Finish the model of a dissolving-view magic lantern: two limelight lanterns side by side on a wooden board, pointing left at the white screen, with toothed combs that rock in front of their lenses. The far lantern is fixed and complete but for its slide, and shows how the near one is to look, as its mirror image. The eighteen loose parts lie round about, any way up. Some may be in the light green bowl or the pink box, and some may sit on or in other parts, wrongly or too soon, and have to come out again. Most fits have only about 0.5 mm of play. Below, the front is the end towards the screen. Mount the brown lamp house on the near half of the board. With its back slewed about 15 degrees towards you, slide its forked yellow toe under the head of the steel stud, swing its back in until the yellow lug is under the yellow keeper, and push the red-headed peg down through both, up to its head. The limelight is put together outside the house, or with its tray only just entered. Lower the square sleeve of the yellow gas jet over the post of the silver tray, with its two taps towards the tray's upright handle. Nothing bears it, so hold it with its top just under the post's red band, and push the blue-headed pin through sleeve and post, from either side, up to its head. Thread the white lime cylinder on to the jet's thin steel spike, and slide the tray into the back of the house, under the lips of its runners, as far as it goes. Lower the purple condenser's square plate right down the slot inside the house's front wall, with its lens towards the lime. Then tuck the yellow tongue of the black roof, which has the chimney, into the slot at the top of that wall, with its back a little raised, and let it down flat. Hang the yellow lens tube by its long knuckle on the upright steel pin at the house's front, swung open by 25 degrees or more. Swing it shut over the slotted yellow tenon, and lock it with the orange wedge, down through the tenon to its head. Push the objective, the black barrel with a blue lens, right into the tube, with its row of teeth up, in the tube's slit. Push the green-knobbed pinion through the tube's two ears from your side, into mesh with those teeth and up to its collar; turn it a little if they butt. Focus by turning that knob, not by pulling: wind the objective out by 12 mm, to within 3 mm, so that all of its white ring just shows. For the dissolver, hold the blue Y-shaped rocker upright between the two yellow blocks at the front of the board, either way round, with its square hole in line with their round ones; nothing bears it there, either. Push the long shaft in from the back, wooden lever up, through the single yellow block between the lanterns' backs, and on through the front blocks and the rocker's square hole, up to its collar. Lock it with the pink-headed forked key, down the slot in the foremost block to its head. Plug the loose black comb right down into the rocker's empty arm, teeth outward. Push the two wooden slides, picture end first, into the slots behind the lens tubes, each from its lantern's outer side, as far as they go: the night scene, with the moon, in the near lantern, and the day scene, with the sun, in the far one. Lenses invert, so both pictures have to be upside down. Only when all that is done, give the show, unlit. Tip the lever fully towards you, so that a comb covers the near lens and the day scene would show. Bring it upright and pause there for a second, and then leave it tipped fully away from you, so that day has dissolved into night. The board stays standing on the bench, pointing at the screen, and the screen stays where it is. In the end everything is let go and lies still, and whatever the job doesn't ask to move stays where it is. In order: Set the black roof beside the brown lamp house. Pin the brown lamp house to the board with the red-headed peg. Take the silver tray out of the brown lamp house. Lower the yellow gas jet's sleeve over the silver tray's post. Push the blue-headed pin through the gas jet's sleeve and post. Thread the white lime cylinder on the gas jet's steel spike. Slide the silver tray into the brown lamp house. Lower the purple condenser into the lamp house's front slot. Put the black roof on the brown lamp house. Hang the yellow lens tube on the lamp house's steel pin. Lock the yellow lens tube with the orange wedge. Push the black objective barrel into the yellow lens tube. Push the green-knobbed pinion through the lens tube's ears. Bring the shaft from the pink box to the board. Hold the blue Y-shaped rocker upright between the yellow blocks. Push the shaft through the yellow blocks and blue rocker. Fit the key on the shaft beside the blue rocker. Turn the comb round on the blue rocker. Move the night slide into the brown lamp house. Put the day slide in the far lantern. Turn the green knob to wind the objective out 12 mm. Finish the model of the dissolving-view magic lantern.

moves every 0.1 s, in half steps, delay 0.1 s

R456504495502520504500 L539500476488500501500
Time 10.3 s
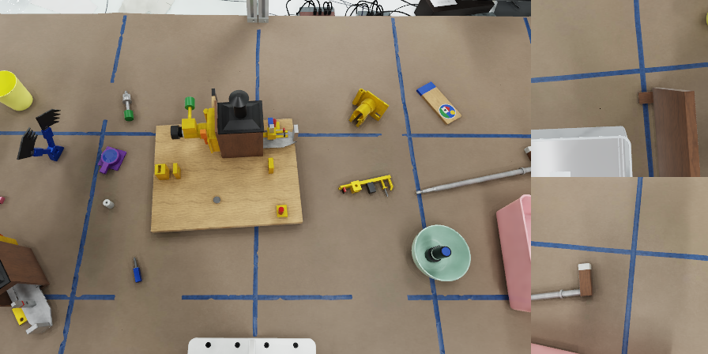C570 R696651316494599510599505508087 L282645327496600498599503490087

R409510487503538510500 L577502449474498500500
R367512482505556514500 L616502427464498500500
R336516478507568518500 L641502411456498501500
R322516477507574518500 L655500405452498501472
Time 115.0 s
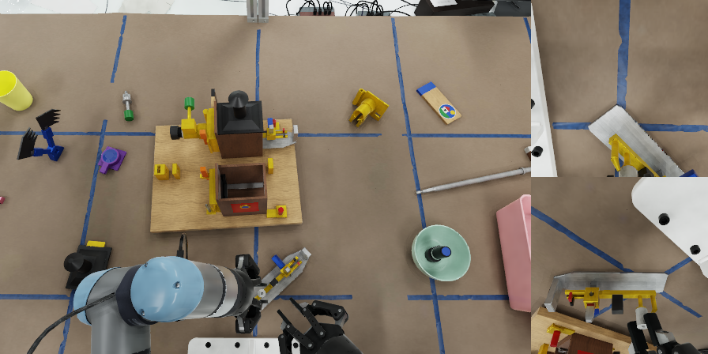C570 R509669248453569555425502434027 L498685254538592500499500600028

R553482513546436471500 L492478500
R563480516558422464500 L482454501
R569476518566418462500 L478436499496504498500
R573476518570416462500 L476424497494510496500
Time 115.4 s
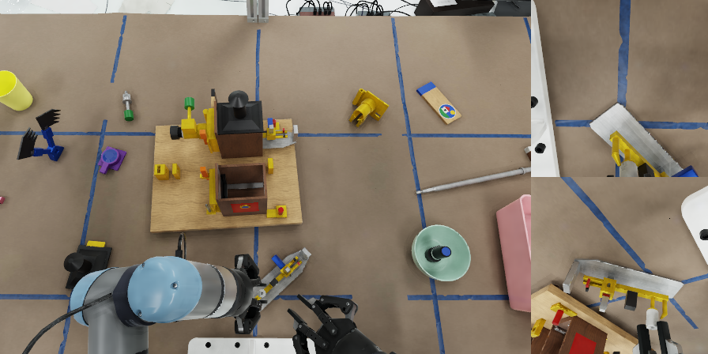C570 R514668249447565555443521420027 L497683253539592500499500600028

R573474518574418461500 L516446505476522495512
R575474518576418461500 L555470515460532496512
R573474518580422461500 L593502540452516509512
R573476518582424461500 L618526565451496523512
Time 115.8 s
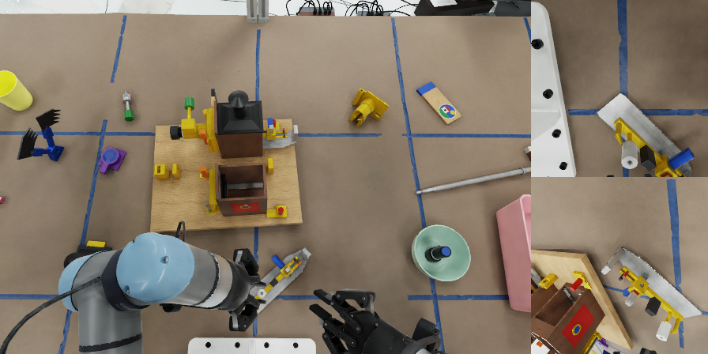C570 R521665251439559553474548416027 L497676253540592493504506600028

R575476518584426463500 L628540588458468541500
R575476520588428463500 L630548602467446556500
R571478518582434465500 L619544605482428567500
R565478516578442469500 L606538604492416575500
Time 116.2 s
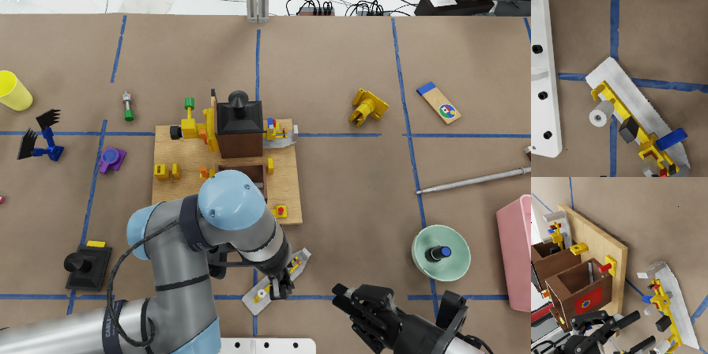C570 R531662254430550551512578439027 L513681263528593476495527596040

R555482513565452474500 L584522593507414578500
R545484509555460479500 L565510582517414579500
R530490506537472486500 L544498563520426569500
R520494505523482491500 L529494546521440557500
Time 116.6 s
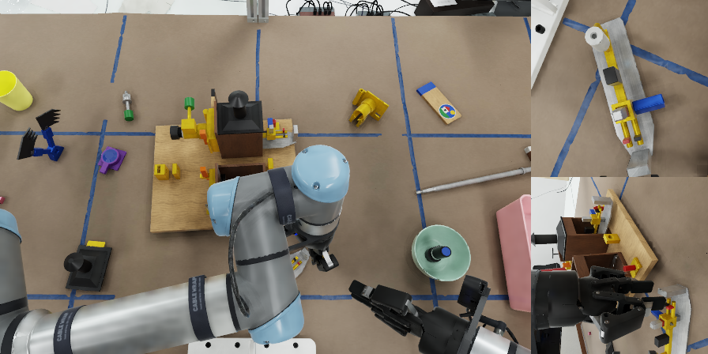C570 R538659256424544548532589469027 L524685274504598482455518587040

R512498501514490495500 L518492529516460539500
R506500502506496498500 L509494517511476523500
L504496508507488514500
L502498504502494506500
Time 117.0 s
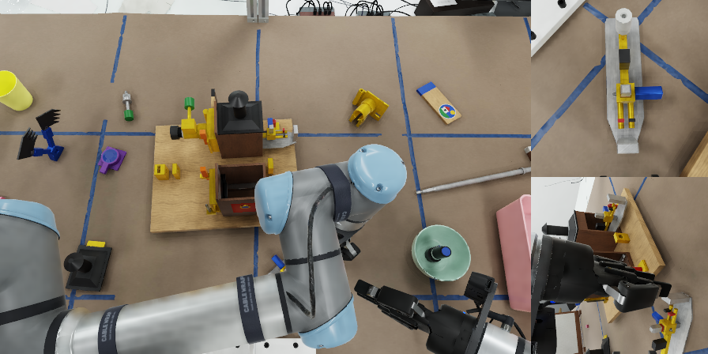C570 R540659256423543547536590477027 L527684279489599488436502577040

hold
hold
hold
hold
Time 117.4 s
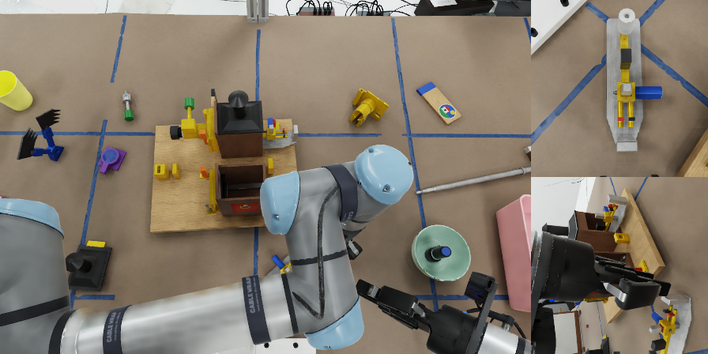C570 R540659256423543547536590478027 L527684279487599489435500576040

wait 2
L487526489
L475550477
L466570470
L460580466
L466574472
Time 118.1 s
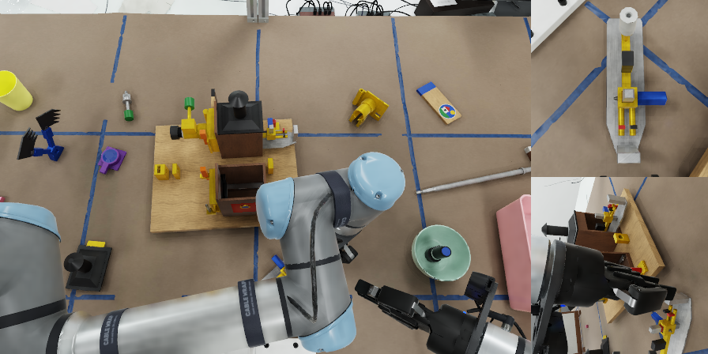C570 R540659256423543547536590478027 L526687278487598488435500576040

L475568479
L483550485
L487538491
L492528494
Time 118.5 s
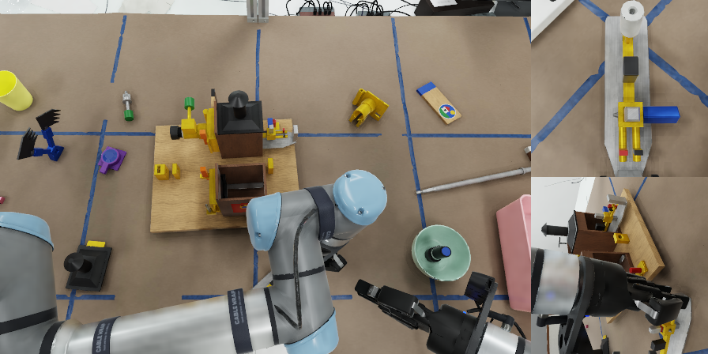C570 R540659256423543547536590478027 L522696275487599488435500576040

L494520496
L494514498
L496510498
L496508498500500502460
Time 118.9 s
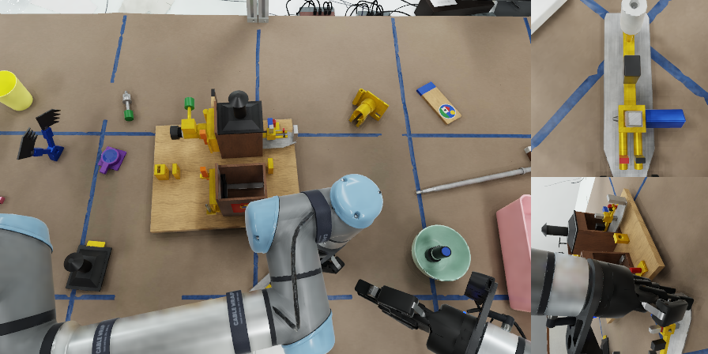C570 R540659256423543547536590478027 L522698274487599488435500576040

L496506498500500502460
L496506498500500500460
L498504498
L498502500500500500474
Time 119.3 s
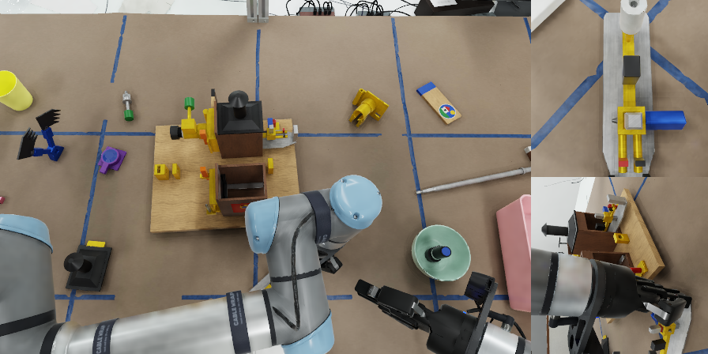C570 R540659256423543547536590478027 L521699274487598488435500576026

L498502500500500500478
L498502500500500500478
L498476500500500500478
L498452500
L498422500
L500400500
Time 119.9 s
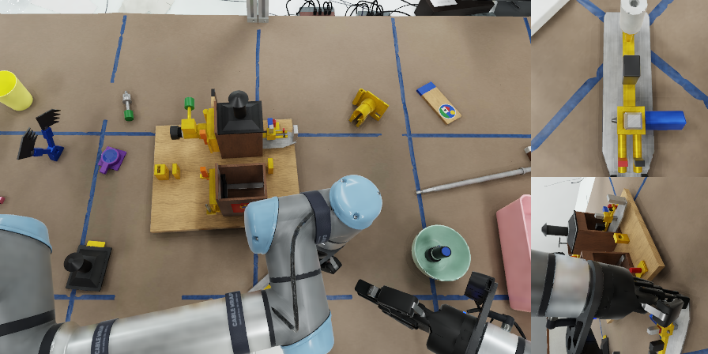C570 R540659256423543547536590478027 L521697274487598488435500576023

L500370502
L500346502
L502326504
L502314504
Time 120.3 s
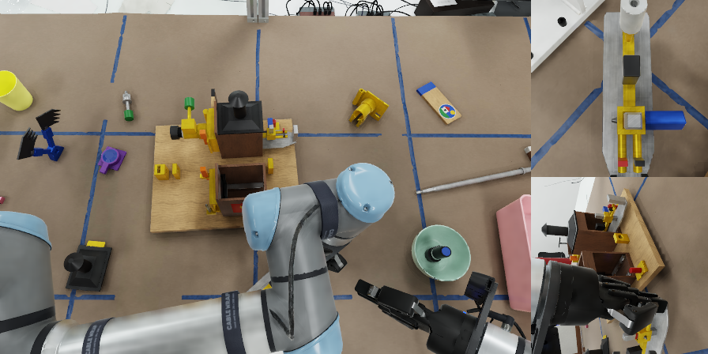C570 R540659256423543547536590478027 L521684273486598488435500576023

L502308504
L502308504
L509320513502506500490
L516332525502512500490
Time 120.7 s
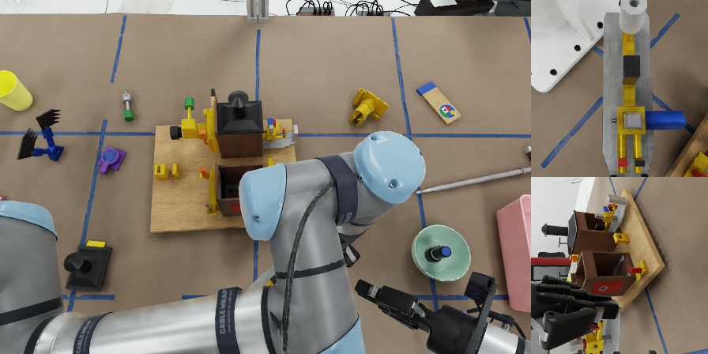C570 R540659256423543547536590478027 L521662274486598488435500576023

L542374562502532500490
L564412594500550500490
L584446623500564500490
L595470643500574502490
